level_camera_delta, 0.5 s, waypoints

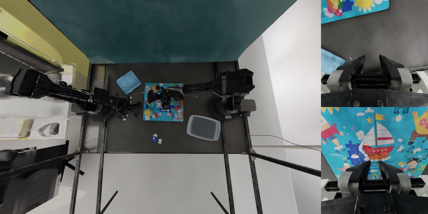R 23 777 191, 1 100 -1, 3 1 100, 18. L -240 722 126, -1 100 0, -22 -1 -98, 35. Camera 807, -2 98 20, 100 2 0

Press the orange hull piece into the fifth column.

R495502499500500500484 L501500500500499500501
